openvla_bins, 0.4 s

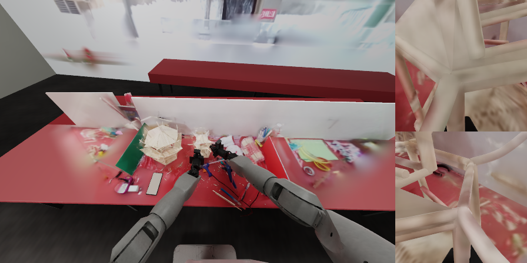R 101 113 991, -67 -37 65, 73 -50 47, 8. L 7 160 954, 15 -54 83, 99 10 -11, 8. Base. Camera 904, 0 -68 -73

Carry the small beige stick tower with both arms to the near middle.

132 117 105 129 128 127 0 132 118 105 129 129 129 0 128 128 128
